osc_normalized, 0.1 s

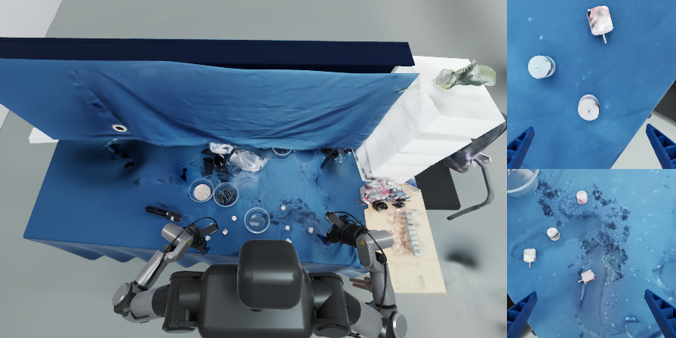R 268 -327 200, 33 37 -87, 74 -68 -1, 101. L 223 265 65, 12 -22 -97, -87 -50 0, 101. Camera 72 7 1363, 38 1 -92, 1 -100 0

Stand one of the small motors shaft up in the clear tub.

[0.000, 0.000, 0.000, 0.000, 0.000, 0.000, -1.00, 0.000, 0.000, 0.000, 0.000, 0.000, 0.000, -0.93]
